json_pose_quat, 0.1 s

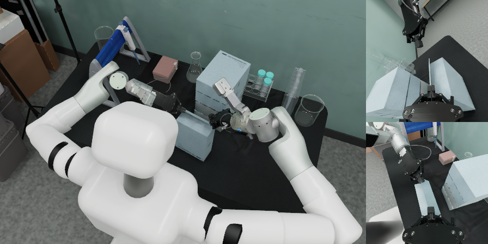R 393 -49 285, 30 70 -65, 92 -39 0, 0. L 413 70 230, 14 -92 -36, -78 12 -61, 1. Camera -250 -233 1255, 50 23 -83, 42 -91 0
{"right": {"position": [0.393, -0.049, 0.285], "rotation": [0.231, -0.757, -0.501, -0.349], "gripper": 0.000}, "left": {"position": [0.413, 0.070, 0.230], "rotation": [0.197, 0.395, -0.722, 0.533], "gripper": 0.001}}

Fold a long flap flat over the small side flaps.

{"right": {"rotation": [0.231, -0.758, -0.501, -0.349]}, "left": {"position": [0.411, 0.069, 0.230], "rotation": [0.199, 0.392, -0.723, 0.532], "gripper": 0.000}}
